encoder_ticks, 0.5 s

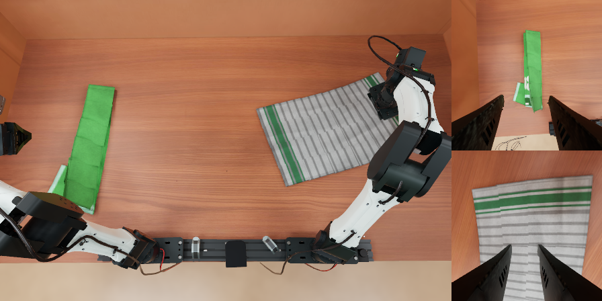R joints -23 121 97 -49 10 46, 422 -461 86, 19 -27 -94, -94 -34 -9, 41. L joints 55 105 119 -90 23 57, 257 513 288, 45 -4 -89, -7 -100 1, 62. Camera 12 12 890, 32 1 -95, 0 -100 -1
1791,3428,3147,1492,2162,2576,41,2670,3243,3399,1020,2309,2699,62

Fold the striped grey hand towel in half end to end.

1888,3479,3231,1426,2176,2694,46,2670,3243,3399,1020,2309,2699,62
